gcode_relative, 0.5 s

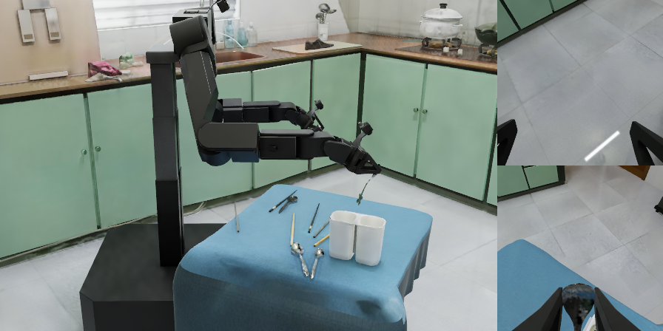R 654 -449 269, 88 9 -47, 11 -99 1, 26. L 604 268 159, 82 9 -56, 0 -99 -15, 99. Base. Camera 261 -2027 856, 2 94 -34, 100 -2 0

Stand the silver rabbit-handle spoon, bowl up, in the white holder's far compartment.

T1 G91 G1 X10.1 Y-44.0 Z-6.4 A0.3 B-5.6 C-9.3 S22.9
